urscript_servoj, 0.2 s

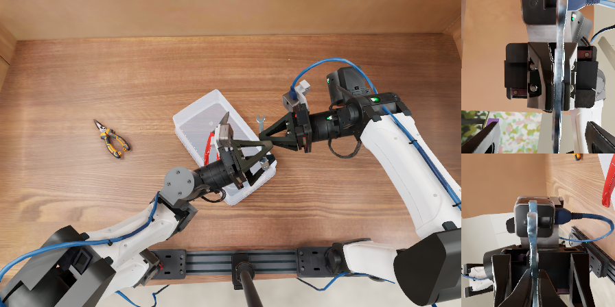R joints 9 87 69 -59 -75 19, 262 -47 272, -8 96 -25, -10 -26 -96, 5. L joints -40 80 20 71 28 -106, 227 -50 269, 35 -92 17, 11 23 97, 64. Camera 62 30 788, 31 -1 -95, -2 -100 0
servoj([0.1505, 1.5267, 1.2097, -1.0353, -1.3053, 0.3315]) # right
rq_move(241) # right
servoj([-0.7060, 1.3979, 0.3552, 1.2325, 0.4952, -1.8488]) # left
rq_move(84) # left

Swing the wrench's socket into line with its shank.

servoj([0.1506, 1.5263, 1.2084, -1.0396, -1.3067, 0.3342]) # right
rq_move(255) # right
servoj([-0.6852, 1.3969, 0.3842, 1.2243, 0.5274, -1.8587]) # left
rq_move(82) # left
